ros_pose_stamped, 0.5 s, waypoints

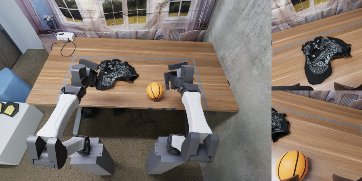R 333 -261 189, 80 11 -59, 21 -97 10, 73. L 349 198 209, 86 -21 -47, -30 -94 -14, 74. Camera -187 -11 887, 56 -3 -83, -2 -100 3
right_pose: {position: {x: 0.3334, y: -0.2611, z: 0.1893}, orientation: {x: -0.883, y: -0.116, z: -0.455, w: 0.003}}
right_gripper: {position: 0.0725}
left_pose: {position: {x: 0.3492, y: 0.1976, z: 0.2089}, orientation: {x: 0.839, y: -0.168, z: 0.517, w: 0.019}}
left_gripper: {position: 0.0739}

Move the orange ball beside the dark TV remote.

right_pose: {position: {x: 0.3212, y: -0.2678, z: 0.1426}, orientation: {x: -0.839, y: -0.266, z: -0.474, w: 0.023}}
left_pose: {position: {x: 0.3463, y: 0.1374, z: 0.1461}, orientation: {x: 0.769, y: -0.360, z: 0.524, w: 0.061}}
